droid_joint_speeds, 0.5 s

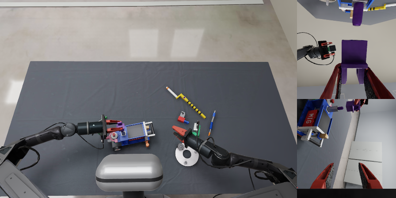R joints 24 100 -25 -77 -31 158, 350 -178 288, 63 71 -32, 25 21 95, 50. L joints -24 126 -57 -49 14 -115, 393 85 268, 15 -96 -22, 98 17 -7, 28. Camera 65 -30 1208, 45 -3 -89, -3 -100 2

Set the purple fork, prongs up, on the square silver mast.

[0.04, -0.12, -0.03, 0.20, 0.10, -0.01, 0.48, 0.00, 0.01, 0.03, 0.29, -0.03, -0.21, 1.00]
